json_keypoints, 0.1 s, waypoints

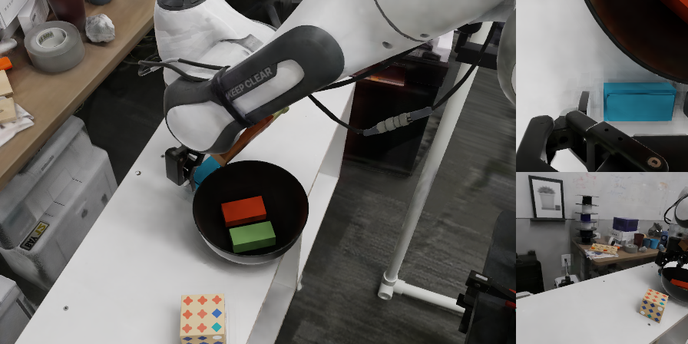R 663 -58 17, -3 -1 -100, 23 97 -1, 89. Camera 324 435 790, 28 -54 -79, -89 -45 0
{"arm": {"points": [666.3, -57.7, 137.0, 650.2, -111.4, 17.7, 675.5, -5.2, 16.4]}}

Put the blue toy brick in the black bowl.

{"arm": {"points": [668.7, -57.2, 131.7, 660.5, -91.5, 11.9, 676.2, -23.8, 11.6]}}
